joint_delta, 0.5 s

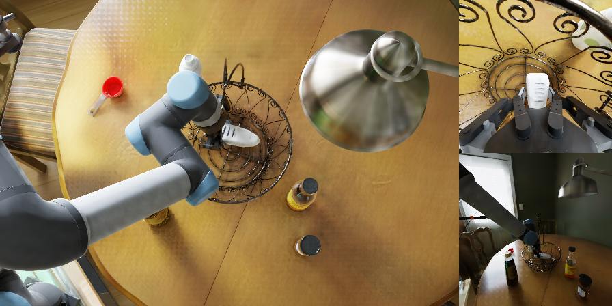R joints -210 -62 109 -148 -100 -130, 575 -225 57, 7 -24 -97, 99 16 3, 50. Camera 255 -371 1282, 22 9 -97, 39 -92 0

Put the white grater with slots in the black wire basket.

R498516495487503497460
